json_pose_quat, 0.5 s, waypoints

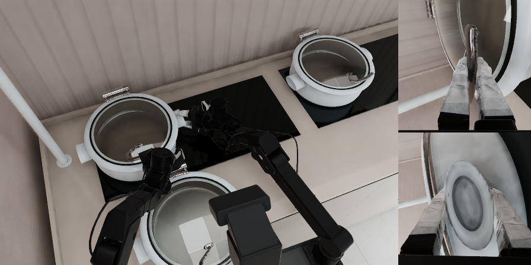R 606 -6 77, 55 81 -17, -25 -4 -97, 44. L 433 150 176, 88 8 -47, -47 -9 -88, 9. Camera -111 148 1120, 51 -17 -84, -32 -95 0
{"right": {"position": [0.606, -0.006, 0.077], "rotation": [0.630, -0.708, 0.293, -0.132], "gripper": 0.044}, "left": {"position": [0.433, 0.150, 0.176], "rotation": [0.371, -0.647, 0.564, -0.353], "gripper": 0.009}}

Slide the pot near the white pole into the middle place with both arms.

{"right": {"position": [0.620, -0.015, 0.077], "rotation": [0.632, -0.712, 0.281, -0.121], "gripper": 0.000}, "left": {"position": [0.434, 0.122, 0.175], "rotation": [0.376, -0.656, 0.555, -0.347], "gripper": 0.000}}
